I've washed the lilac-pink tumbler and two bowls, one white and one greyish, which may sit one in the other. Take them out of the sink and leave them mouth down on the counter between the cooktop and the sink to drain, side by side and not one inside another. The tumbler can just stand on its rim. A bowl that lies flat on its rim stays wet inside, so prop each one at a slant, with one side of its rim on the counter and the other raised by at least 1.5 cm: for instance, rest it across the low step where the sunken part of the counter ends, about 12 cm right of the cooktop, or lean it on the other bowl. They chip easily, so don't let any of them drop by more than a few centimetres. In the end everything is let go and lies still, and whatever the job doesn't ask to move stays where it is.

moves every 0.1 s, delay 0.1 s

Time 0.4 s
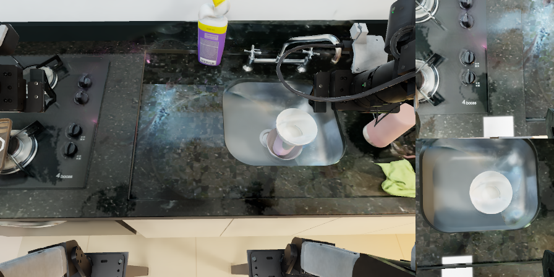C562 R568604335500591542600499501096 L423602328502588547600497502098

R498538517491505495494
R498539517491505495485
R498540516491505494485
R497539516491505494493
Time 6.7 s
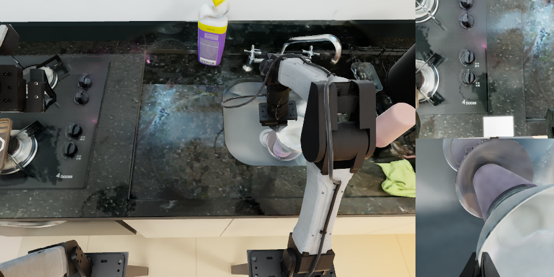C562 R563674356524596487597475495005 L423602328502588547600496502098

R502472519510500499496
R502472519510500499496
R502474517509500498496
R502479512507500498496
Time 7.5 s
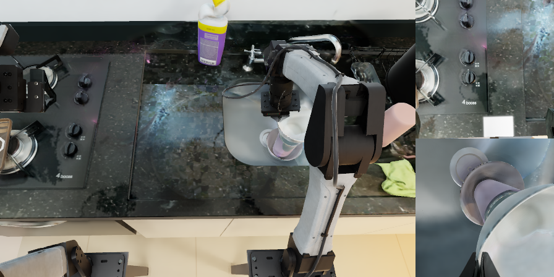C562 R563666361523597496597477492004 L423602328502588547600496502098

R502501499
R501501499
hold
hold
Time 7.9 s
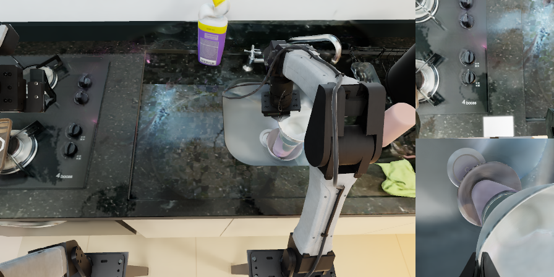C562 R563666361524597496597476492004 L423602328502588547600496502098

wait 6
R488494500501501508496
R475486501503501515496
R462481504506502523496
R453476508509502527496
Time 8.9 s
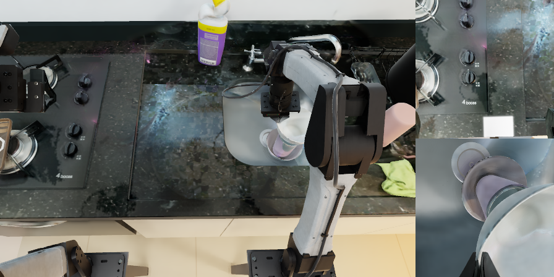C562 R561665360519598495598481491004 L423602328502588547600496502098

R448477508509503529496
R445480508509502530496
R441483506508502531496
R439484504507501532496
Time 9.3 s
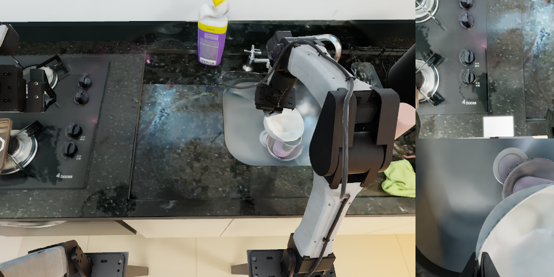C562 R550659361495600503599505487004 L423602328502588547600496502098

R439486499505501533496
R438487499504500533496
R438485498504500534496
R437484497504500534496
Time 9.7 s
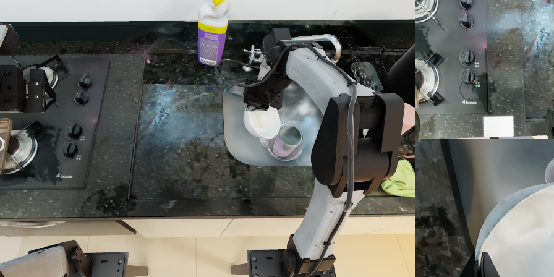C562 R536656363471595511594531486004 L423602328502588547600496502098

R438482496504500534496
R438481495503499534497
R438480493503499534497
R439480492502498535497
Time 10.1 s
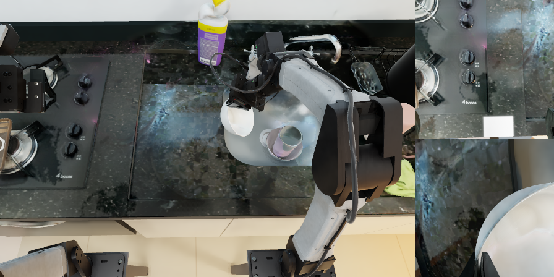C562 R521653365447582520582556488004 L423602328502588547600496502098

R439479490501498535497
R440479488500497534497
R441480486499496534497
R443481484498495533497
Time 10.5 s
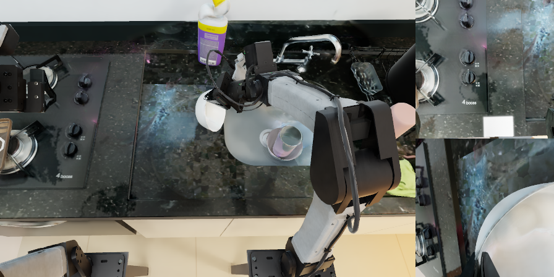C562 R505650368427562529563578493004 L423602328502588547600496502098

R445482483497495533497
R447487482495494531497
R448495482493494530497
R450507482491493528497
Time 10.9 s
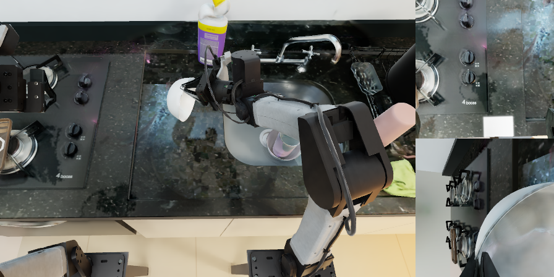C562 R488639368412530536534594506004 L423602328502588547600496502098

R452517483489493525497
R455520485488493522497
R468519488489495515497
R473518492491496513497
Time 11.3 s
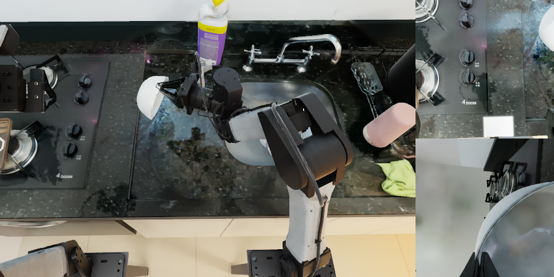C562 R474638365405504532506600507004 L423602328502588547600496502098

R477511497496498513497
R476509499498498512497
R477509500498498510497
R483506500500498507497
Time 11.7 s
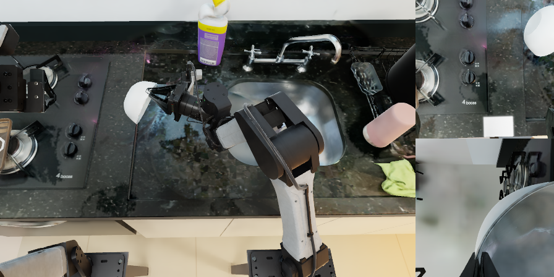C562 R467641364405492531493600503004 L423602328502588547600496502098

R488507500501498505497
R490508499502498504497
R489510499502498504497
R489512497502498504497
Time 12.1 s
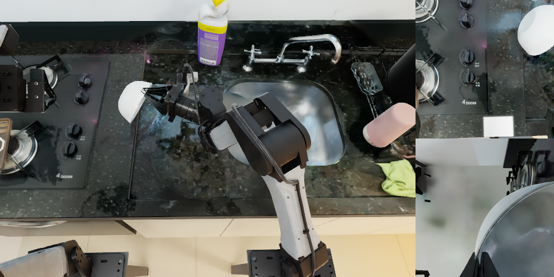C562 R465642365406487532487599502004 L423602328502588547600496502098

R489512497502497504497
R489512497502497503497
R491510497502498502497
R493506496502498501497
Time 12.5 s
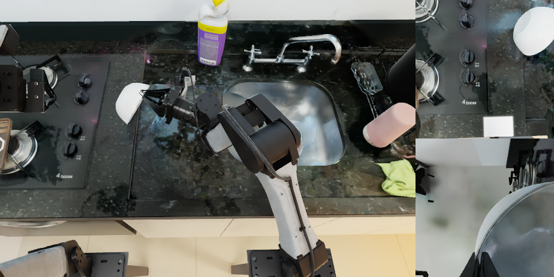C562 R463644365407484533484599502004 L423602328502588547600496502098

R494504496502497501497
R494503496503497501497
R494503496503497501497
R494504496503497501497
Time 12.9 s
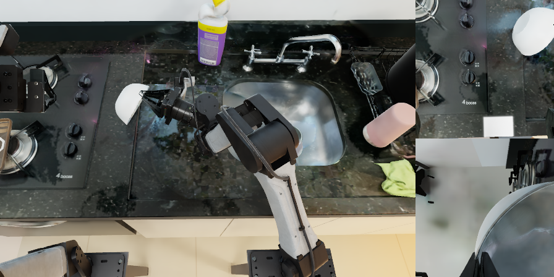C562 R463644365407483533483599502004 L423602328502588547600496502098

R495505496501497500497
R496504496
R497501496
R498499497
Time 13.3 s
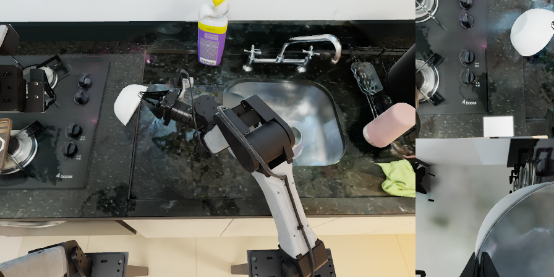C562 R462646365407483532483598503004 L423602328502588547600496502098

R499500498
hold
hold
R500505500
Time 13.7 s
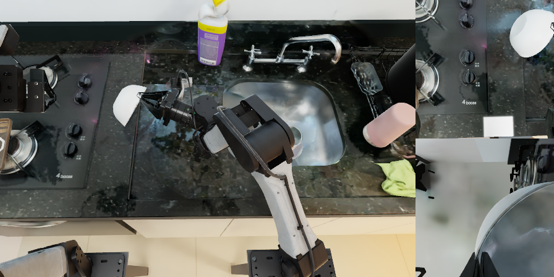C562 R461645364406483530483598503004 L423602328502588547600496502098

R500509500
R500513500
R501515500
R500510500
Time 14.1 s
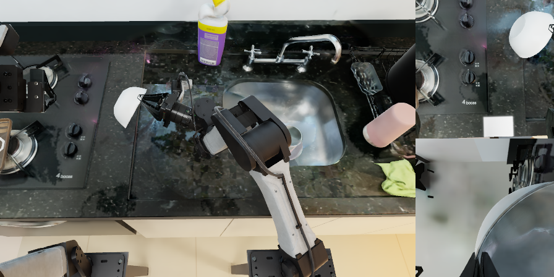C562 R461648364406482530482598504004 L423602328502588547600496502098

R500509500
R501509500
R501509500
R501509500498501498514
R501509500498501498507
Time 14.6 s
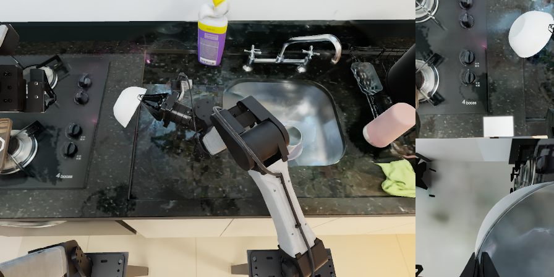C562 R461648364406481530481598505005 L423602328502588547600496502098

R501508500
R501508500
R501508500
R501508499
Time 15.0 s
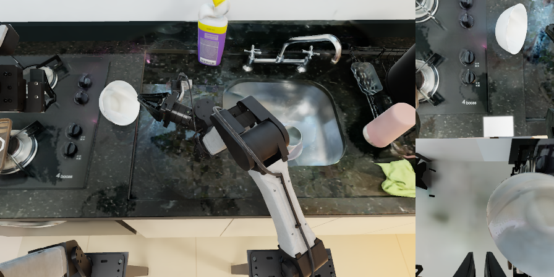C562 R461648364406481530481598505011 L423602328502588547600496502098

R501507499
R501506499
R501506499
R501506499498500498500
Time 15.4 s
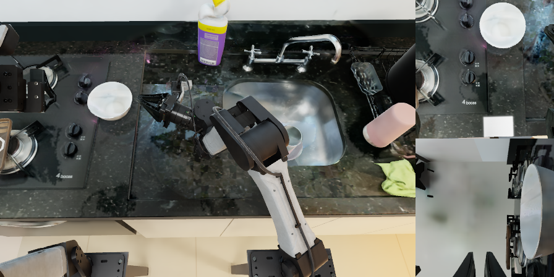C562 R461649364406482530482598505011 L423602328502588547600496502098

R501505499
R501501500
R501498500
R502497499500500498508
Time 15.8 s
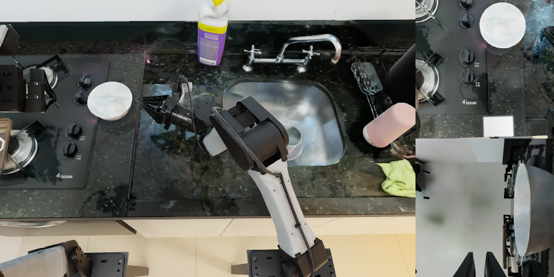C562 R461651364406484531484599503011 L423602328502588547600496502098

R504497499499500497508
R506492498500500497514
R507482499502500498511
R508477499503499496517
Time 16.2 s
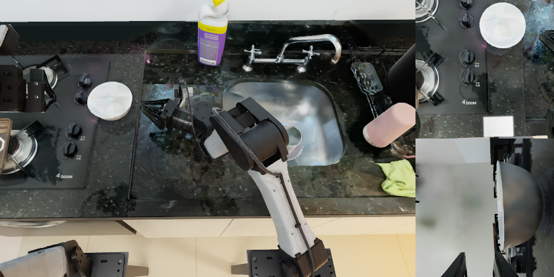C562 R462657362405492532490599497025 L423602328502588547600496502098

R509473499503499494512
R510473499504498492517
R512474499504499492512
R512478500504498490519
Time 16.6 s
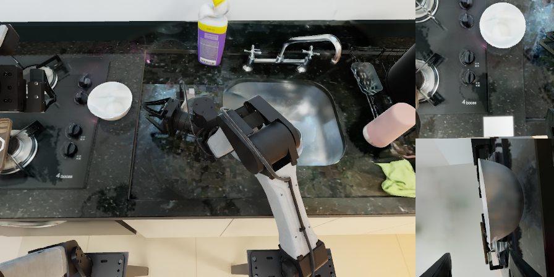C562 R464659361405505532502599490048 L423602328502588547600496502098

R510482499504498489514
R509483500504497488520
R508484501504497488514
R507484504505498489515
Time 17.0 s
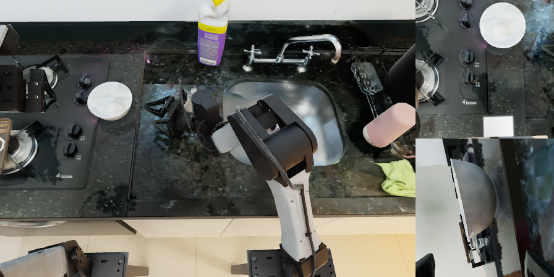C562 R467663359408525529520596483074 L423602328502588547600496502098

R504482507506498490510
R502481511507499491512
R499477515508499492507
R500480516507500492508
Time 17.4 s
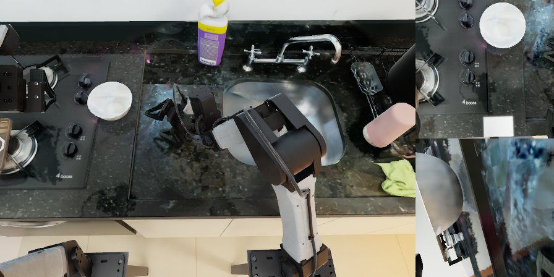C562 R469669356412541523537590478091 L423602328502588547600496502098

R501485515506501491506
R504489514506502492500
R506492512506503493500
R509493511505503494500
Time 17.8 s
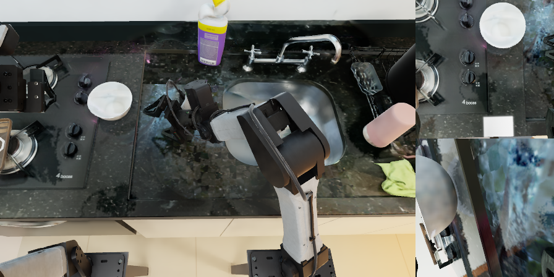C562 R469669357415549521545587479097 L423602328502588547600496502098

R512495510504504494500
R515493508504504496500
R517493505503503497500
R523491501502503498500
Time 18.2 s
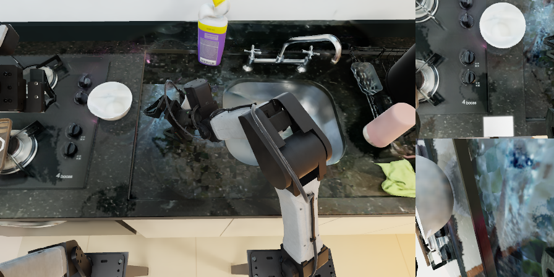C562 R470669357417552522548586482097 L423602328502588547600496502098

R529489499502503499500
R524489500501503500500
R524476498
R525462496
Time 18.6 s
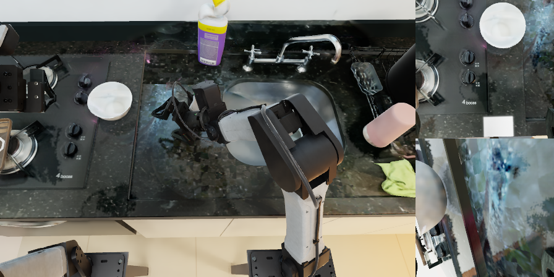C562 R477669356419554523550584480097 L423602328502588547600496502098

R520463499503501502500
R509464506507500504500
R502475504505499503500
R502481502504499503500
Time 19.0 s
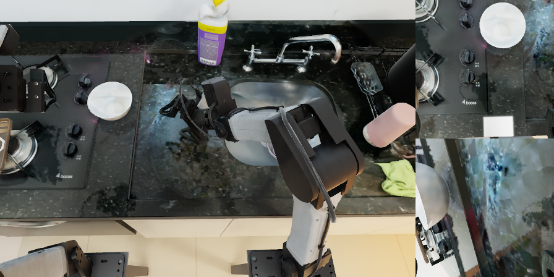C562 R482664355421556524552583479097 L423602328502588547600496502098

R501480503504500503500
R501480503504500504500
R501481504503500504500
R500487503502500503500
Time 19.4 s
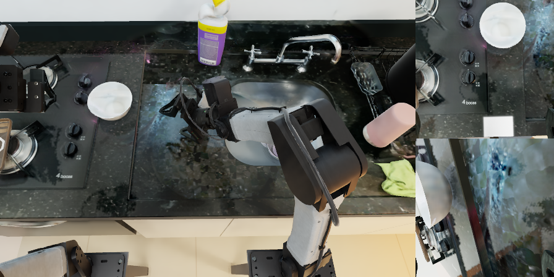C562 R482662355420555525551584480097 L423602328502588547600496502098

R500494501
R499498500
hold
hold
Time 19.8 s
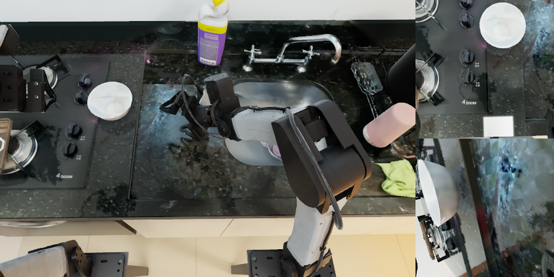C562 R482660356419553525550585482097 L423602328502588547600496502098

hold
hold
R490491501496504494500
R480483503493508489500
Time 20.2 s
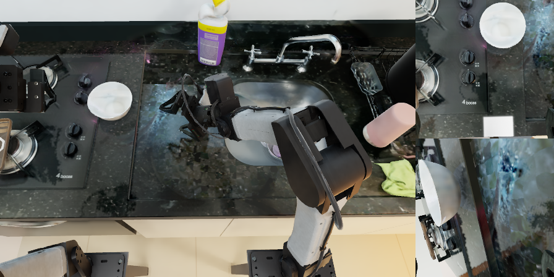C562 R483660355419554524550584479097 L423602328502588547600496502098

R468476511494512485479
R458472518498514484479
R458480519497516483469
R461494520495517481478
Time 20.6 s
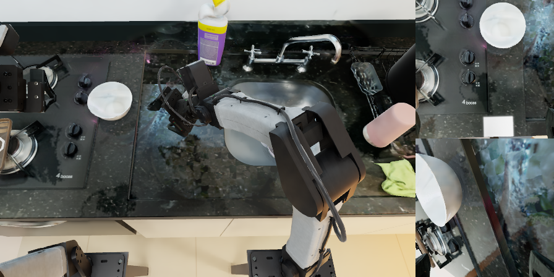C562 R472652354430567523560573468072 L423602328502588547600496502098

R477511517496514485489
R481520516495514485478
R482519513494513485479
R477515514496512486490
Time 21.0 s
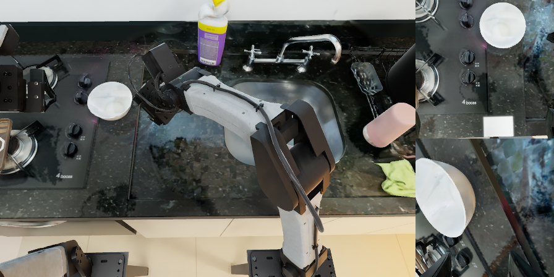C562 R463650356443578525565562456041 L423602328502588547600496502098

R481513509498508490500
R486516509499508490500
R490519509498507490500
R489521508498507490500
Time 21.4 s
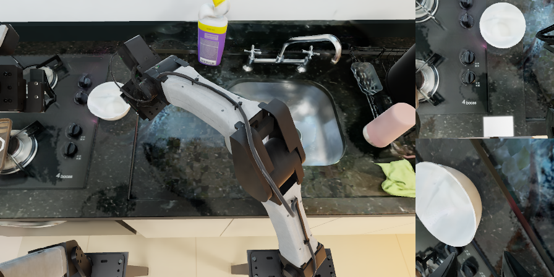C562 R457650358452584526567554449036 L423602328502588547600496502098

R489522506498506491500
R490521505498505491500
R490520505499504492500
R490520505499504492500
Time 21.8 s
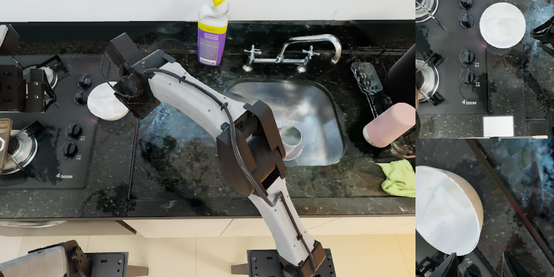C562 R454652359458587525567549444036 L423602328502588547600496502098

R492521504499504492500
R494520502499503493500
R497519501500502494500
R498518501500502495500
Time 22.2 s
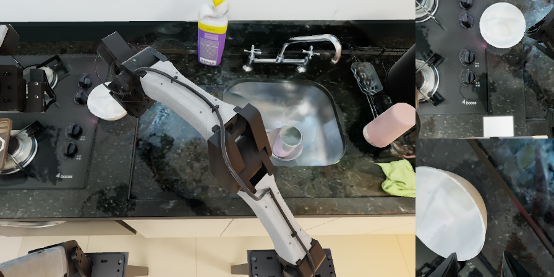C562 R452653360461589525567546442036 L423602328502588547600496502098

R499517501500501495500
R498517501500501495500
R498518500500501495500
R499517499500500495500
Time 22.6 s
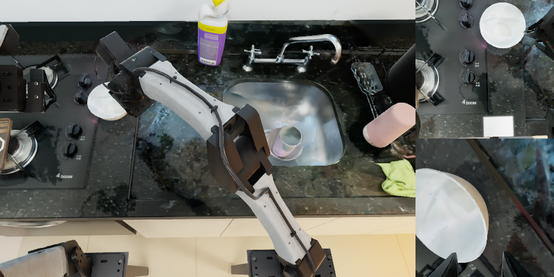C562 R452653360462589526567545442036 L423602328502588547600496502098

R500511499500500497500
R501503501
R501498502
R500498501
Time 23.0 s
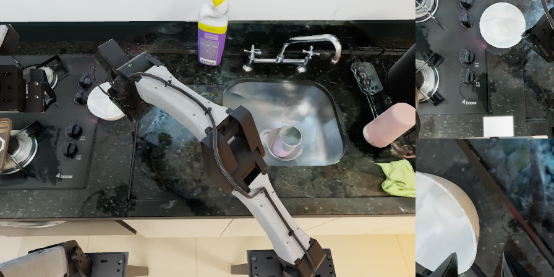C562 R452657360466590525569543441036 L423602328502588547600496502098

R500498501
R500498501
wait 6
R496506502
R492514504
R490520506
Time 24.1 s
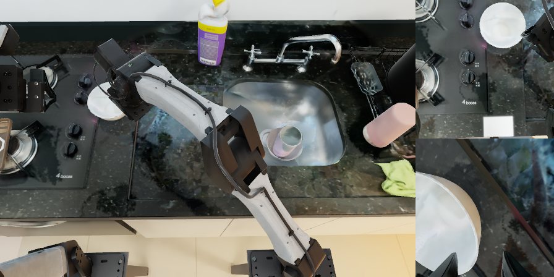C562 R451657360465590526569544442036 L423602328502588547600496502098

R489527506
R491528504
R492525503
R493516501
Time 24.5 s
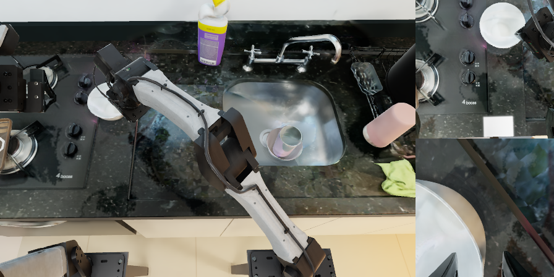C562 R449664363465590526569543442036 L423602328502588547600496502098

R495509500
R496505499
R496505498
R496506498500500499464
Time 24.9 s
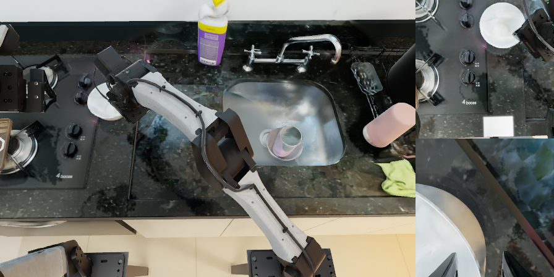C562 R448665363465590526569544442036 L423602328502588547600496502098

R497506498499500499464
R498506498499500499488
R499502498500500500494
R500502498500500500494
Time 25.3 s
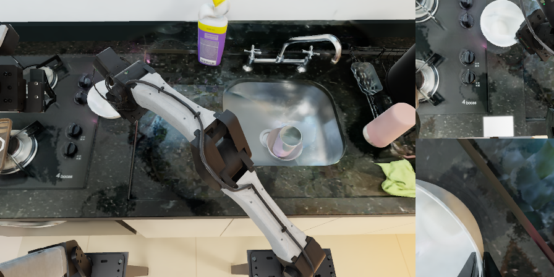C562 R447666363465590526569544442006 L423602328502588547600496502098

R500502497499500499494
R501502497
R501502498
R502497498
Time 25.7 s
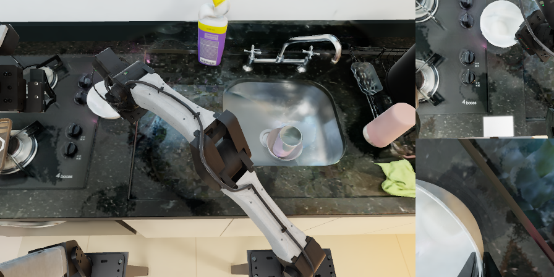C562 R447666363466590526569543442006 L423602328502588547600496502098

R504491496
R509477492
R515462487
R512462489
R506464495502500503494
